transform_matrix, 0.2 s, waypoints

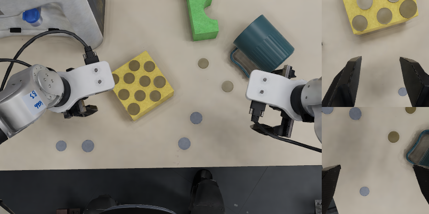R 276 -186 102, 9 42 -90, 98 -21 -1, 84. L 277 122 92, 11 -33 -94, -94 -34 0, 45. Camera 138 -15 852, 16 1 -99, 5 -100 0
right matrix: 0.195 0.977 0.086 0.276 0.882 -0.213 0.420 -0.186 0.429 -0.006 -0.903 0.102; gripper: 0.084
left matrix: 0.320 -0.940 0.114 0.277 -0.882 -0.340 -0.325 0.122 0.345 0.003 -0.939 0.092; gripper: 0.045

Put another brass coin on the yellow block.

right matrix: 0.194 0.977 0.087 0.276 0.880 -0.212 0.426 -0.187 0.434 -0.006 -0.901 0.101; gripper: 0.085
left matrix: 0.293 -0.950 0.104 0.266 -0.886 -0.311 -0.343 0.146 0.358 0.008 -0.934 0.092; gripper: 0.060
